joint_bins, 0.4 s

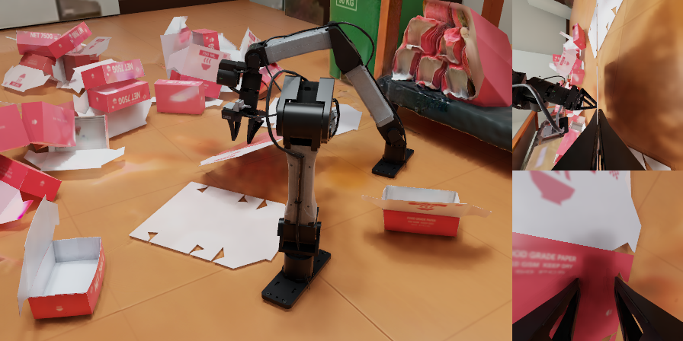R joints 27 124 109 -65 -22 -67, 379 -46 98, -4 40 -92, 99 10 0, 48. L joints -69 81 39 14 -26 64, 210 -41 156, 70 -59 -41, -45 9 -89, 1. Camera -385 1084 736, 47 -74 -48, -85 -53 -1

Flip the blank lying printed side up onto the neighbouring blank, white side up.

131 105 109 148 109 107 182 133 126 128 125 129 128 0
